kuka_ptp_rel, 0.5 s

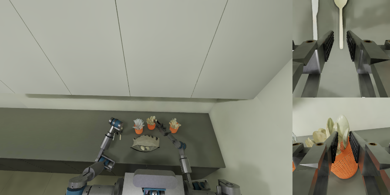R joints 116 -96 -96 -68 43 32 -26, 670 -38 129, 81 50 -31, 39 -85 -36, 21. L joints -119 -93 112 -94 -4 114 -29, 540 341 71, 17 3 -98, 10 -100 -2, 24. Camera -41 18 1283, 67 4 -74, 5 -100 -1

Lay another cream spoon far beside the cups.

R: PTP_REL {A1 0.14, A2 0.08, A3 -0.33, A4 -0.10, A5 -0.40, A6 -0.01, A7 0.56}
R: GRIP(0.0)
L: GRIP(26.3)
